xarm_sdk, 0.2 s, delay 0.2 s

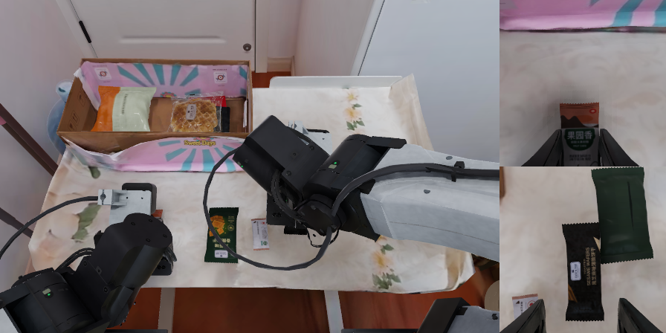R 214 -69 73, 44 -2 -90, -5 -100 -1, 48. L 191 166 31, 76 -1 -65, 0 -100 1, 25. Camera -25 5 570, 52 0 -86, 0 -100 0
right.set_servo_cartesian([214.0, -68.8, 73.3, -179.5, -26.2, -3.3])
right.set_gripper_position(420)
left.set_servo_cartesian([191.0, 166.2, 30.6, 178.9, -49.2, 0.7])
left.set_gripper_position(216)

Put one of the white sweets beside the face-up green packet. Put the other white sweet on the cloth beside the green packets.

right.set_servo_cartesian([216.1, -73.7, 54.0, -180.9, -24.1, -0.8])
right.set_gripper_position(424)
left.set_servo_cartesian([189.3, 169.4, 16.6, 179.9, -48.5, -0.1])
left.set_gripper_position(197)
